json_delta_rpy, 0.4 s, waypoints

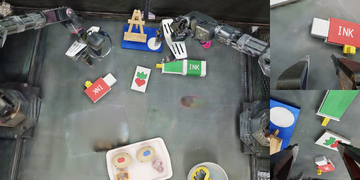R 243 -61 89, -12 29 -95, -93 -36 1, 64. L 197 176 63, -44 -42 -80, -84 51 19, 36. Camera -149 16 1015, 25 1 -97, 7 -100 1

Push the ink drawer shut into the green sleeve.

{"right": {"position": {"x": -18.5, "y": -160.4, "z": -30.1}, "rotation": {"roll": -2.8, "pitch": -1.7, "yaw": -19.8}, "grip": 1.00}, "left": {"position": {"x": 34.0, "y": -156.3, "z": -6.5}, "rotation": {"roll": 3.4, "pitch": -12.1, "yaw": 22.4}}}
